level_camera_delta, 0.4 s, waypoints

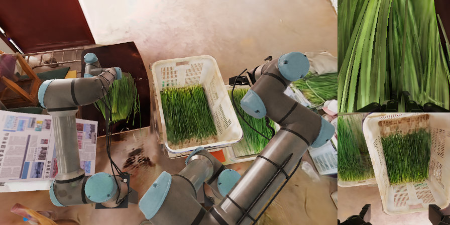R 323 642 481, -4 88 47, -100 -3 -3, 88. L -467 1183 836, 0 100 0, -93 0 -36, 11. Camera 1248, 2 88 47, 100 -2 0

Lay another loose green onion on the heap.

L539464472500501500504
